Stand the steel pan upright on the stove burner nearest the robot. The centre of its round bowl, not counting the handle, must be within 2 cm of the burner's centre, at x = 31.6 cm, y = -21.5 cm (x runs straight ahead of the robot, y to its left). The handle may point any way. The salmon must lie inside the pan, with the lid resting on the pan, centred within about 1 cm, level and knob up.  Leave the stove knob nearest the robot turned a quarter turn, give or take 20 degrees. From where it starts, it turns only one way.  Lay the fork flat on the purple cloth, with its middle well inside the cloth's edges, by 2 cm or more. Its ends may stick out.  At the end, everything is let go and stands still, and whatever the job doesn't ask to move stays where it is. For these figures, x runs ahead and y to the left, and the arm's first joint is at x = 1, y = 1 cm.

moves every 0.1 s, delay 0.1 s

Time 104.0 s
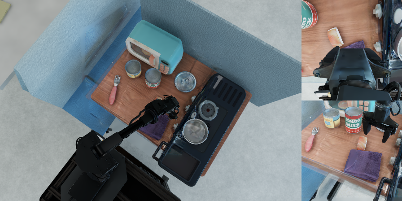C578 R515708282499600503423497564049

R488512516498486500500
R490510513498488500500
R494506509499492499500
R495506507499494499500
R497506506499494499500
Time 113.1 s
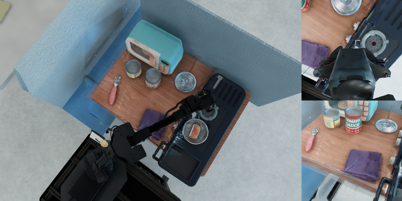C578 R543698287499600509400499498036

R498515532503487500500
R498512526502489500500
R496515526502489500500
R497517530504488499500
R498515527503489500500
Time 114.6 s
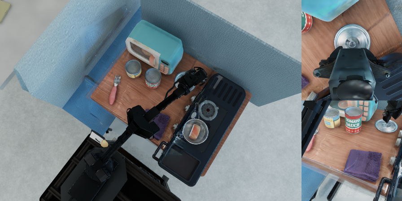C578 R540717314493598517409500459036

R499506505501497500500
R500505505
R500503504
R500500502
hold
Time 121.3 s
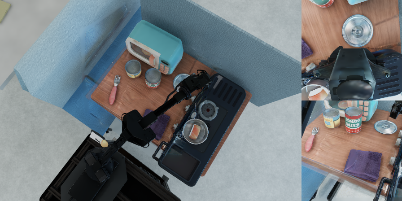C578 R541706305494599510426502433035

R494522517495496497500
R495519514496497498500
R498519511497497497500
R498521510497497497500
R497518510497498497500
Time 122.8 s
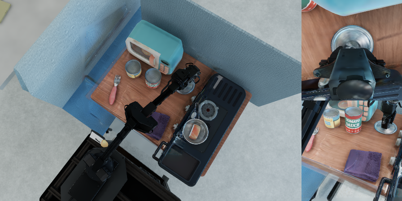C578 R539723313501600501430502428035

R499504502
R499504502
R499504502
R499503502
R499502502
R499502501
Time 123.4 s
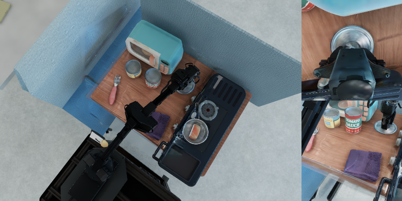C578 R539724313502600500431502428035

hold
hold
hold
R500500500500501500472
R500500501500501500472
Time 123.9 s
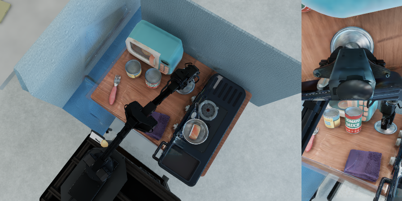C578 R539724314502600501431502428029

R500500500500500500485
R500500499500500501492
R500500500500500500492
R499500500500500500492
R502484498
R504468496
R504454490500499499490
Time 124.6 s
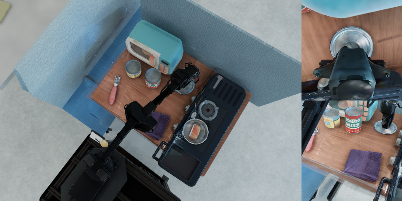C578 R538722313500600499431499428016

R505445486501498498490
R505446474502497499490
R507454461502497500490
R508466456501499500490
R508477459501500499490
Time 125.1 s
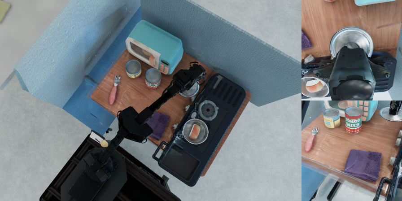C578 R540701302502600500436501423016

R507481464502499498490
R506485464502498498490
R507487462501499498490
R506490461501500499490
R506493460501499499490
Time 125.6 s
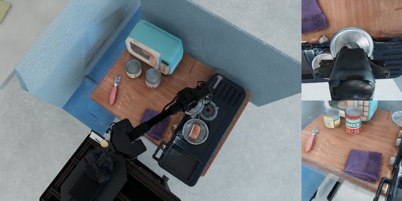C578 R542696284501600500440501420016

R506496460501499499490
R506497461501499499490
R505501464
R504503469502501498490
R503504475502500499490
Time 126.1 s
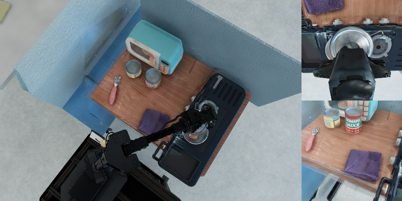C578 R545698268502600500444501417016

R502502480
R502504488
R501506494
R500507497501500500490
R500506497
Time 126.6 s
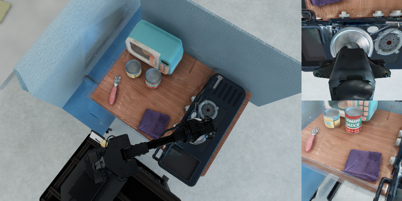C578 R545701262502600500444502417016

R501504497
R501504497
R501505497
R500506498
R500505498501501501490
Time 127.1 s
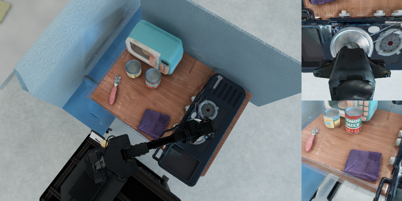C578 R545703261504600501445503417016

R501502498
R501500498
hold
hold
hold
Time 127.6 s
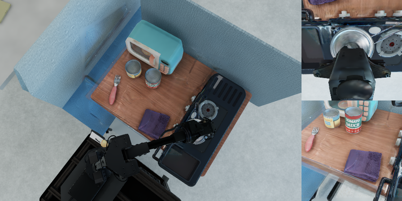C578 R545704261503600501444502417016

hold
hold
hold
hold
hold
R499499500500500500514
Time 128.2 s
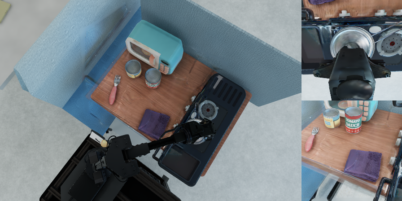C578 R545704261502600502444503417016

R500499500500500500510
R499486501500501500506
R499473500
R491473508499500499500
R482477516499499499500
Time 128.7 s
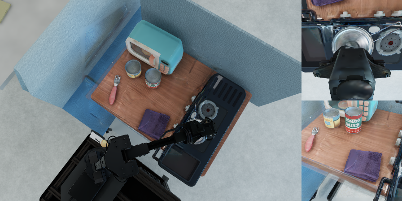C578 R545699261502600502443502418026

R476492521
R472506528500497499500
R475510525
R479516520
R482523517499499500500
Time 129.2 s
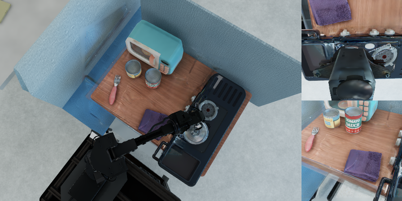C578 R534700271502600502444503417026

R481528516
R488519512
R491518508
R493522506
R492523506
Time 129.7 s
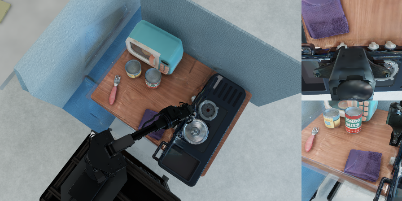C578 R528710275503600502444503417026

R493519506
R494515505
R495510504
R497508503
R498509503
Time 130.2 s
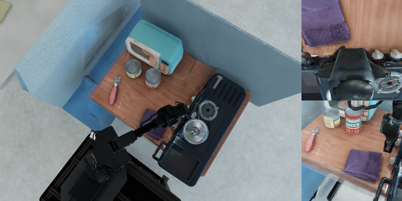C578 R527716276502600502444503417026

R498510502499500501500
R498510502
R498510502
R498508502
R497506502
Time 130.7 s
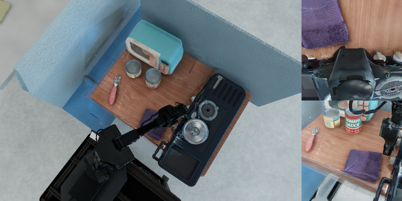C578 R527720276501600501444502417026

R497503503
R498502503
R498502502
R498502502
R498502502
R499501502
hold
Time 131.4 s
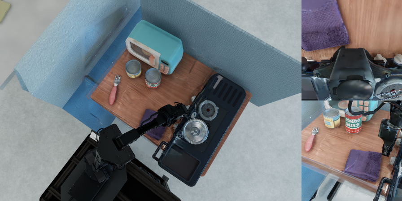C578 R526721277501600501444502417026

hold
hold
R502500498500500500483
R504500496500499500483
R506499495500499499491
R507499494
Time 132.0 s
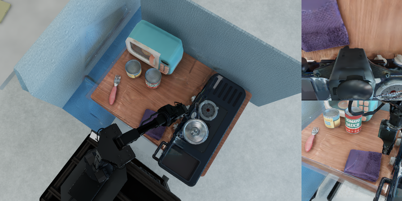C578 R526721277501600501444501417008

R505499496
R505500493
R504501491
R504500491500501500500
R502497492
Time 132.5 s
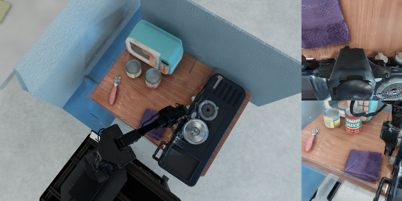C578 R527721275502600501444502417008

R501494494
R500492494500500499500
R501494494
R500494493
R498495492
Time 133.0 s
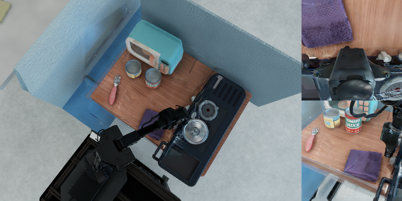C578 R527721274501600501444501417008

R498495492
R499496491
R499496491
R499497492
R500500493
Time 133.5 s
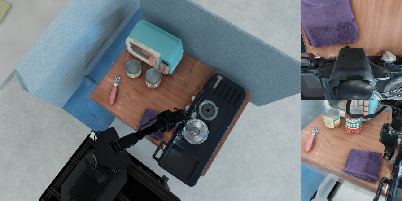C578 R525720271501600501444501417008

R500503494
R500504494500500500500
R501504496
R502504496
R502504496
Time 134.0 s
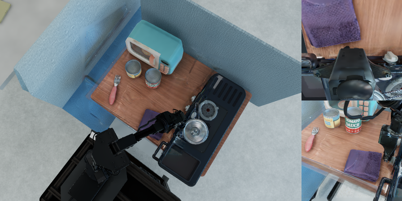C578 R525721270502600501445502417008

R502503496
R500500500
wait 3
R494491502499500501532
R487481505499501501532
R480477509499506501519
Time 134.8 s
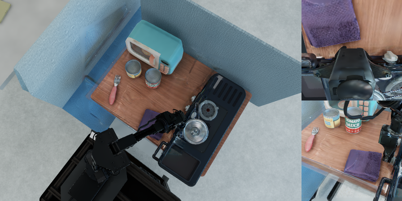C578 R524720270501600501444501417028

R474476516500511499500
R476481515500509499500
R474486515500509499500
R470489515500513499500
R475491512500508500500
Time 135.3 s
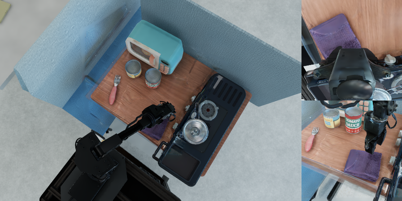C578 R511713277501600500424501435039

R476493514501508499500
R472494517501515499500
R480494513501507499500
R479495512501506499500
R472496514501515499500
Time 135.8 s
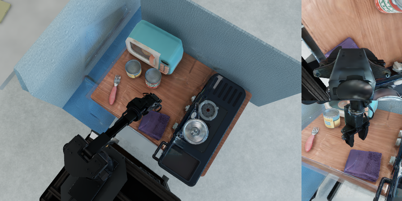C578 R500711283501600500412500453039

R466497518501515499500
R466498519501514500500
R467501518501514500500
R466504517500514500500
R478502511500507500500
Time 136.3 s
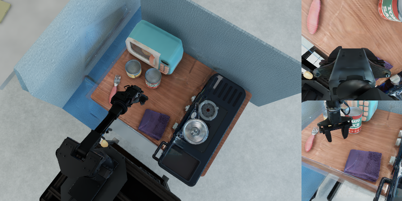C578 R483712291500600499401500485039

R479501512501506499500
R474501516502514499500
R478501513501508499500
R479503512500505500500
R480504512501508500500
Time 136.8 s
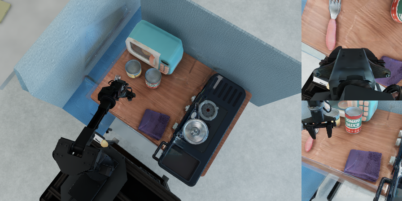C578 R474714295500600499400500501039

R480504512501507500500
R482503510501505500500
R490501508
R493502506501501499500
R493503506501503499500
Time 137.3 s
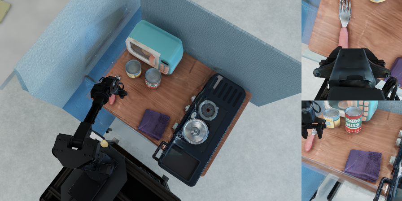C578 R466716298500600499401500514039

R493503505501502500500
R494503505501502500500
R494503505
R494503505501502499500
R494502506501502499500
